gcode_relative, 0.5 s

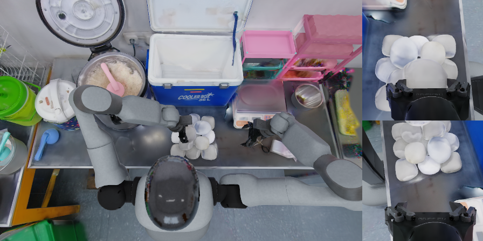R 294 -357 184, 7 33 -94, 98 -18 1, 92. L 313 -64 149, -1 -34 -94, -100 -2 2, 85. Camera -12 -14 1308, 33 -1 -94, 1 -100 1

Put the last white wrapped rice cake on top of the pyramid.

T1 G91 G1 X0.0 Y0.0 Z0.0 A0.0 B0.0 C0.0 S92.1
T2 G91 G1 X14.7 Y-31.1 Z-1.5 A0.4 B-0.4 C-0.7 S75.1
